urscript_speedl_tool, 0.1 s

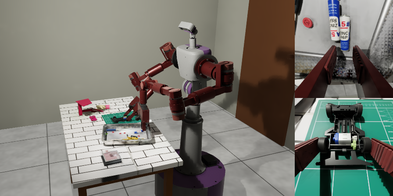R -147 824 1853, -68 69 -24, -34 0 94, 74. L -26 816 1655, 0 100 0, -21 1 98, 24. Camera 847, 0 34 94, 100 0 0

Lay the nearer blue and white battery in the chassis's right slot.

speedl(in_tool([0.000, 0.000, 0.000, 0.00, 0.00, 0.00]), a=5) # right
rq_move(66) # right
speedl(in_tool([0.001, 0.000, 0.023, 0.00, -0.02, -0.05]), a=5) # left
rq_move(189) # left
